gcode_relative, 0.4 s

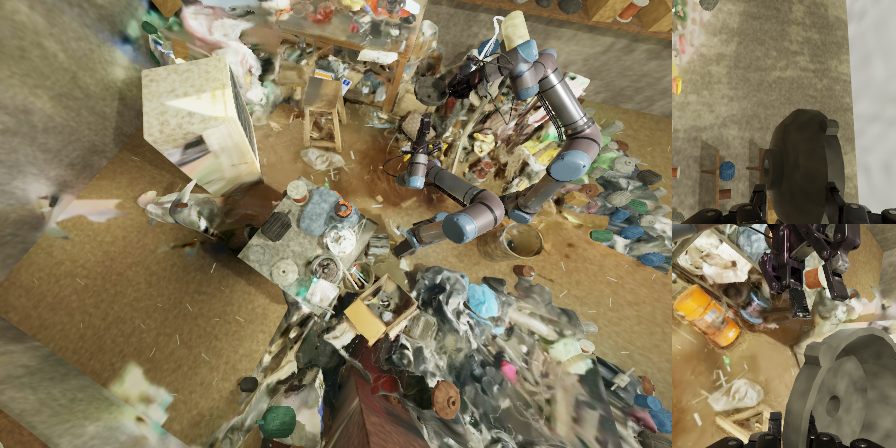R 494 253 591, 30 59 -75, 35 66 66, 18. L 431 364 555, 85 -42 30, -27 14 95, 46. Camera -179 987 1449, 27 -9 -96, -30 -95 0

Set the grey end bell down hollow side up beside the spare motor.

T1 G91 G1 X0.0 Y0.0 Z0.0 A0.0 B0.0 C0.0 S0.0
T2 G91 G1 X-4.0 Y2.1 Z21.7 A5.6 B11.0 C0.1 S46.3
